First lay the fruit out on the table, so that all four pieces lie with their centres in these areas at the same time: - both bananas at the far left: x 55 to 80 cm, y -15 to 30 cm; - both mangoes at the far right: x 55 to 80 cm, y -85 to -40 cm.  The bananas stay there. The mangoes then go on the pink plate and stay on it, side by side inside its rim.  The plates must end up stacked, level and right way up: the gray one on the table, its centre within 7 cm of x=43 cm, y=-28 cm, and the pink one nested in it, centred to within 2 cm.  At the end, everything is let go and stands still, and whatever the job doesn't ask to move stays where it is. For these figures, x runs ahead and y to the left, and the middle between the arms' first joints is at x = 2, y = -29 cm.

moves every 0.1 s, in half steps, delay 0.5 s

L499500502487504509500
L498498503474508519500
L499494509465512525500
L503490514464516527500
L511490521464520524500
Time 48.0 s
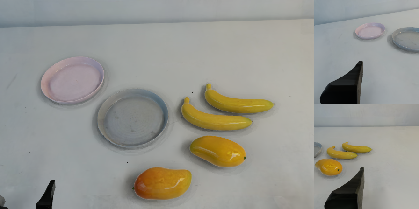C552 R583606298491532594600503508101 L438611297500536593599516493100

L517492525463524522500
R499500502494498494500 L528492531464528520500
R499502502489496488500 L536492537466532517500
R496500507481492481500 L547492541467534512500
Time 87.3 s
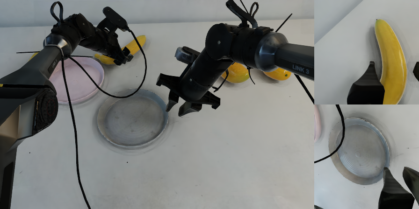C552 R506626346460591507590541483025 L470635412536575556568520430066

L476510410474494538473
L473508410476492539482
L472506412479492541486
L471506414482492540494
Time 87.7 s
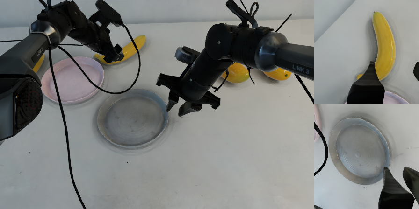C552 R506626346460591507590541483025 L464627402526582550567522429061

L480506441489494529500
L479506447493494526500
L481506448493496526500
L481504448493496526500
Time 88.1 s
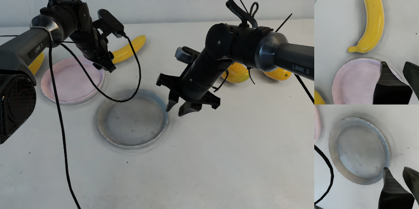C552 R506626346460591507590541483025 L459627388506592539565526428029

L488504462496498518500
L490504468497498512500
L490506470496498510500
L492506471497500508500
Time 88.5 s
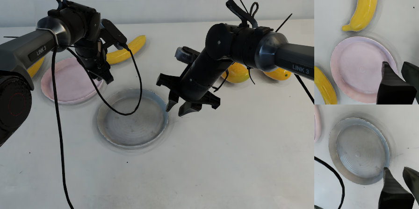C552 R506626346460591507590541483025 L455626377489594533563533429025

L494504475499500506500
L497504479499502506500
L497504482
L497504482501502506500
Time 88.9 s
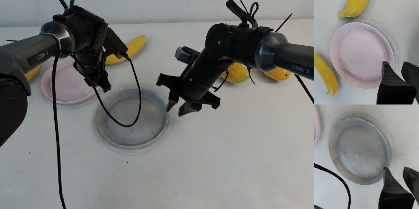C552 R506626346460591507590541483025 L453626371479593531561537430025

L499504483
L500504488
L503504495
L504504498
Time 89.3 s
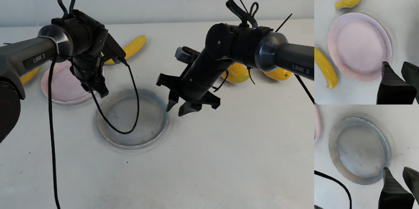C552 R506626346460591507590541483025 L451626367476592530560539430025

L504506498
L504506498
L504506498
L503504499
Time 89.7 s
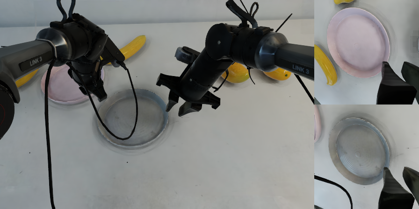C552 R506626346460591507590541483025 L451626365474592531559540430025

hold
hold
hold
R490520501499500502500 L497522505
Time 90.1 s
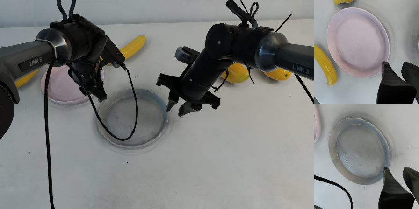C552 R506626346460591507590541483025 L451626365474592531559540430025

R483536501 L494538510499500502500
R479544503 L490548513
R482530506 L489538510
R484520507 L487532509
R484516507504500505500 L486528508
R485518509 L486528508
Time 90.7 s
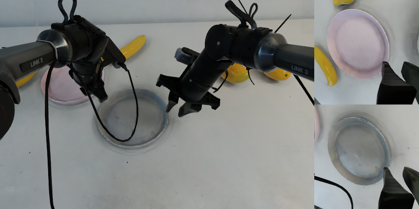C552 R506627346460591506590541483025 L451626365474591531559541430025

R486518508 L487526506
R489518507 L487526506
R489512507 L488522504
R489508507 L489520503
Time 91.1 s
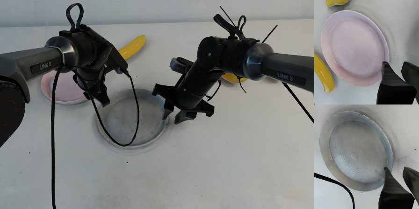C552 R504634345461592505590539484025 L451633367474591532557541429025

R489506507 L489518503
R490504508 L489514503
R492502509 L490514501
R493500507 L490510501
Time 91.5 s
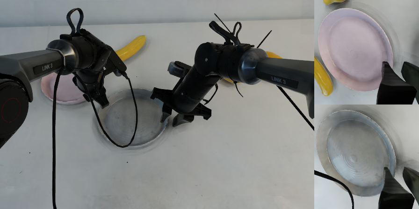C552 R503637346460592505590540484025 L450636368474591532558541429025

R493498507 L490510501
R493498507502502504491 L491508499497498501491
R494498506502502504491 L491508499497498501491
R492498505502502504489 L491508499497498501488
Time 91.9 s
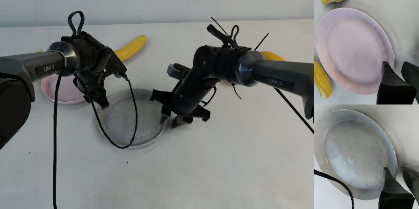C552 R502639346461592505590540484025 L450637368474591532558541429025

R494498506502502504493 L491508499497498501492
R496500502501502503488 L493506500497498501488
R500500500500500500491 L497504501499500502492
R500502500
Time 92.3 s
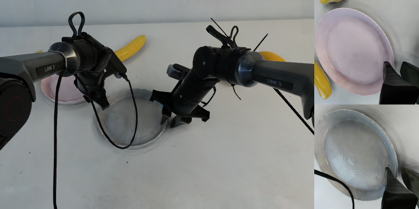C552 R502639346460592505590540484019 L450638369474591532557541429019

hold
hold
hold
R508484498
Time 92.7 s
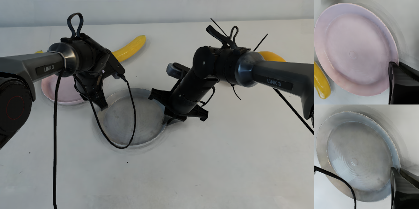C552 R501639347459591506589542484003 L448639369473591531558541429004

R517466499
R534464498 L509484494
R549462500500502500499 L516468486
R573476501499504497499 L537464471501512498497
R587488500 L554460458501526498497
R593496499499506497499 L566466451502538497497
R584496501 L568476455502542497497
R560494502 L554482470503534495498
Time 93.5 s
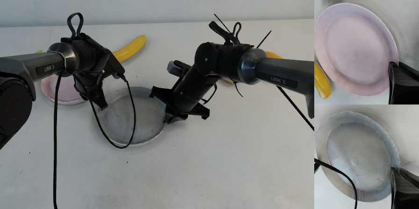C552 R503636346458591506589542484003 L448639368473591530558541429003

R549494505 L546484475503528495498
R540496504502504501499 L540484478506524494497
R538500503 L539484479505522496498
R534498502 L534484483505520496498
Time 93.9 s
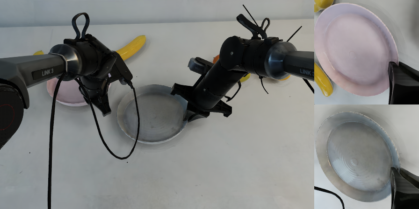C552 R516635346461592506590539482003 L455634361475592532547540421003

R525502501 L529484487503516495498
R518504502 L525484490503512495498
R515506502 L524484489504510493498
R515508502 L525486487504510493498
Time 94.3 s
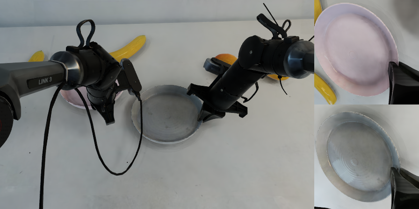C552 R523635346461592506590539481003 L460634357481592535535539415003

R512506503 L522488490504508493498
R511506502 L520488494503504495498
R512508500 L520486494503502495498
R510508499500502500518 L518486494503502495498
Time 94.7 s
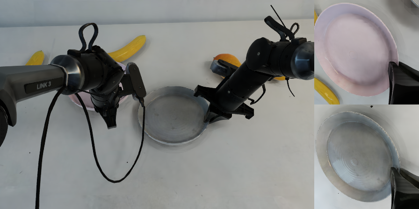C552 R527637346461592506590539480003 L464633355484592536527539412003

R510506499500502500518 L514486497503500495498
R508504498500504500511 L509488496503498495498
R507504497 L509488496503498495498
R508504495 L508488498503498495498
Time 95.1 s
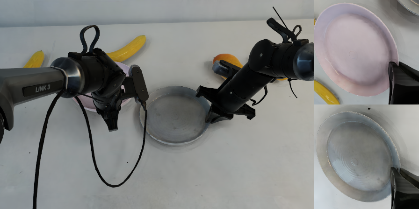C552 R528638347461592507590540481003 L466633353486592537523539411003

R507502497 L507488497
R506502499 L507492497
R504498500 L506496499
L504498500
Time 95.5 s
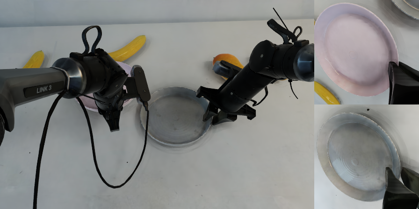C552 R529638347461592508590540481019 L467633353486592537522539411003

hold
hold
hold
hold
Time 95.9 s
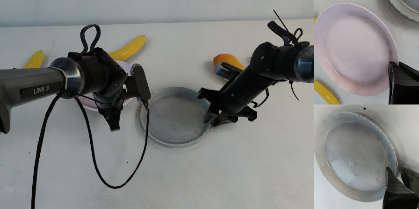C552 R529639347461592507590540480019 L468631352487592538524540411003

hold
R509474501 L520492487500514500498
R515446502 L541484472500526500498
R521440508504494498500 L548484469500534500498
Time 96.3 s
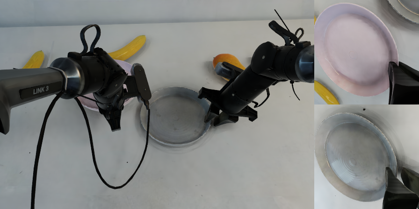C552 R530639347461592508589540480019 L468631352488592538524540412003

R524444515508486495500 L543486473500534500498
R527454533518476490500 L543490473500540500498
R531458545527468486500 L548492469502546501498
R535462557532462482524 L556494464502550501498
R536464563533460481524 L558496463502552501498
R535468564533460478537 L558500463500552500498
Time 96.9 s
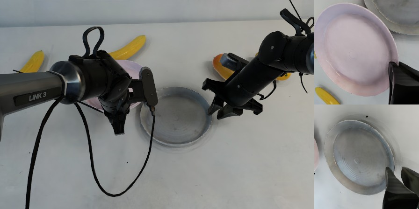C552 R531632348460591510589541479019 L474629348493592540514540409003

R537478565531462477526 L557502462500552500498
R537488565530462474536 L560506460500544500498
R538494568531464472525 L564510458500538500498
R538496571531464470513 L557514462500522500498
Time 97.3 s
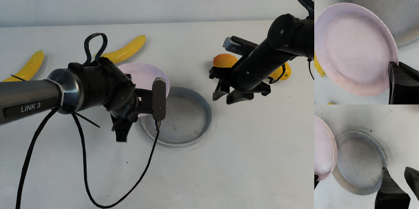C552 R536625356463591517593538498036 L482628343503592540491540409003

R538494575532466471500 L547518470500512500498
R527496555523476479500 L527516484
R525496551518484483500 L510516495
R522496547513488487500 L500514500
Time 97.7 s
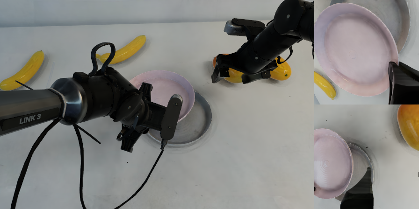C552 R541620366468591527594526522084 L491628336514592537468540414003

R523496550513488487500 L497514501
R521498542510490487500 L497514501
R515500526505492492500 L499518502
R507502511501494494500 L499522502
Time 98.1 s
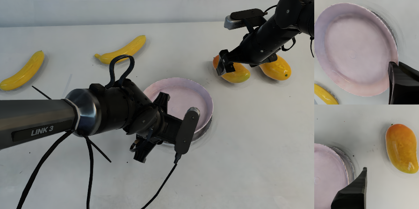C552 R546620375474590535592512538092 L499629332518591536463540417003

R505504503499496494500 L499526502
R503504502 L499526502
R503504502 L499522502
R503504502 L499520502
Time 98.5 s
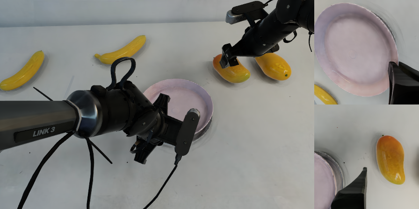C552 R549619383477589540590504543092 L499630331518591536463540416003

L499522502
L499520502
L497518501
L497514501
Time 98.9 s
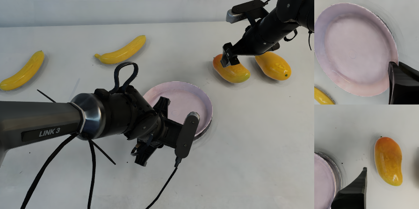C552 R550619383477589540590503544092 L499633331518591536463540416003

L497512501
L497512501
L497512501
L497510501
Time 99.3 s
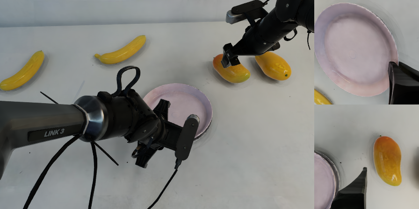C552 R550620384478589539589502545092 L499635331518591536463540416003

L497508501
L497508501
L497506501
L498506499499500502516
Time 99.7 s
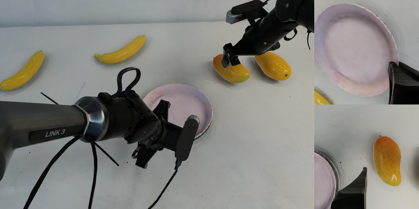C552 R550619384478589539589502545092 L499635331518591537463541417003

L498506499499500502516
L497506498499500502511
L497504498
hold
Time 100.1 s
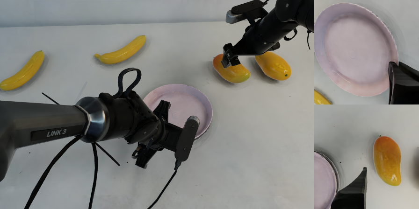C552 R550619384478589539589502545092 L499636332518591537462541417003

hold
hold
hold
hold
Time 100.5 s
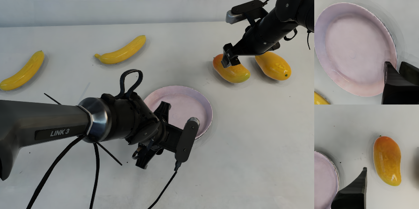C552 R550619384478589539589502545092 L499637332517592536461540417018

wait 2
R493526512
R487550520
R486560527
R489544521
R489530521506502501500
R490522524508502503500
R490520524508502503500
R490520520
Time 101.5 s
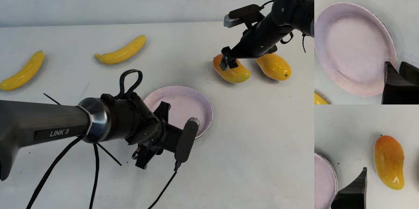C552 R550625385479590538589502545092 L499637332517592536461540417018

R491516518
R492512516
R492510516
R493508515
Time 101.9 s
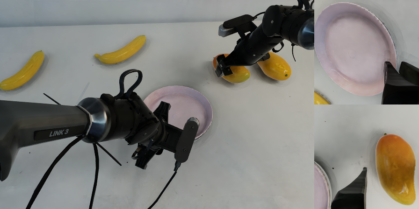C552 R548632387479590538589502545092 L499637332517592536461540417018

R494506513
R494504513
R495502511503500502460
R495498511503500502460
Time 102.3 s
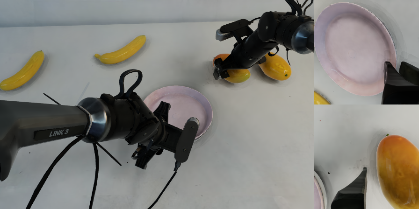C552 R548635388479590538589502545092 L499637332517592536461540417018

R495496508503500502460
R496496507503502502460
R497496505503502502460
R497496505503502502460
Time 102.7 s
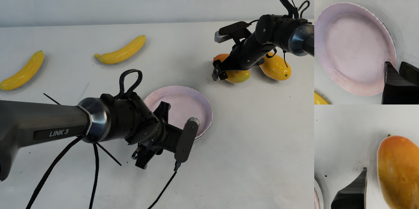C552 R547638389479590538589502545092 L499637332517592536461540417018

R497496505502502501460
R496496502
R497496501
hold
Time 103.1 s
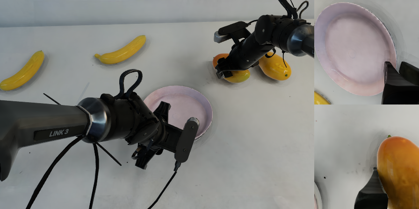C552 R547638390479590539589501546059 L499637332517592536461540417018

hold
hold
R495478497 L498484496
R491458492 L494466491
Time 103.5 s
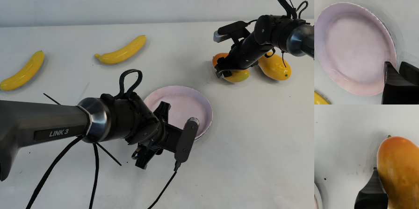C552 R546638391479589539589501545059 L499637332517592536461540417018

R476446478 L483452489
R463442465 L477446488498498499500
R451450450500500500490 L460456492498490499500
R445466440496502500490 L447468495497484501500
R444476435494504499490 L436480500497478501518
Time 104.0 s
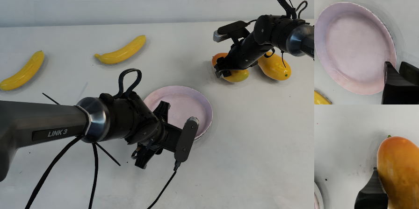C552 R546637391479589539590502544059 L498635331517591537462540417018

R444476439497504498490 L431486502498476499518
R444474439497506498490 L429486505500474500509
R445476440 L430486506500474500528
R447480441 L432486507500474500528
